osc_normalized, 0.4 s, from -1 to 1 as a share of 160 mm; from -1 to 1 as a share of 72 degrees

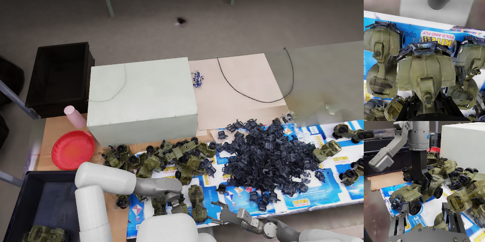R 201 -159 227, 42 90 -13, 91 -42 2, 58. L 262 -1 138, -4 -7 -100, -28 96 -6, 26. Camera 45 -25 1352, 49 -3 -87, -8 -100 -1

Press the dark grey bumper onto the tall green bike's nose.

[0.000, 0.000, 0.000, 0.000, 0.000, 0.000, -0.60, -0.040, -0.041, -0.368, 0.041, -0.027, -0.149, 1.00]
